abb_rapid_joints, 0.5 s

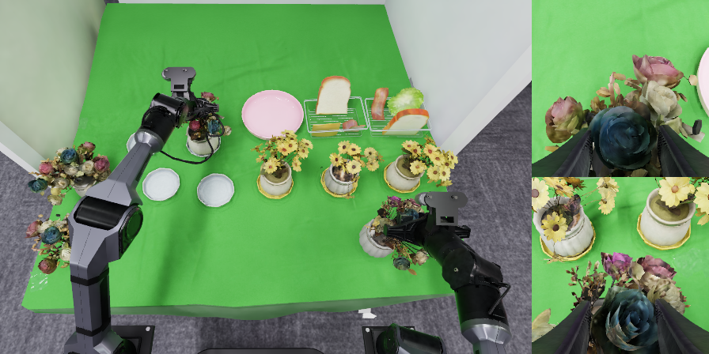R joints -17 51 -30 18 30 -27, 254 -346 202, 70 -3 -71, -5 -100 0, 41. L joints -15 132 -119 13 41 -23, 602 167 175, 68 -2 -74, -2 -100 1, 42. Camera 12 -13 855, 47 -2 -88, -3 -100 1
T_ROB_R: MoveAbsJ [-17.0,51.5,-30.2,18.4,29.9,-27.2], vmax, fine, tool0;
T_ROB_R: g_MoveTo 41.3;
T_ROB_L: MoveAbsJ [-14.7,131.7,-119.3,13.3,41.5,-23.0], vmax, fine, tool0;
T_ROB_L: g_MoveTo 42.3;

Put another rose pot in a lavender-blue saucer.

T_ROB_R: g_MoveTo 0.0;
T_ROB_L: MoveAbsJ [-14.8,131.5,-118.7,14.4,39.6,-23.1], vmax, fine, tool0;
T_ROB_L: g_MoveTo 0.0;
